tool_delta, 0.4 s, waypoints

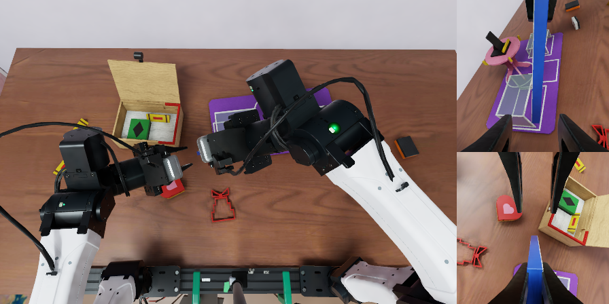R -12 487 188, -67 73 11, -28 -39 88, 9. L -88 531 186, 81 39 44, 29 38 -88, 32. Camera 793, 1 94 35, 100 -1 0

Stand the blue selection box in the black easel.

R501500500500500500491 L491503523500500501501
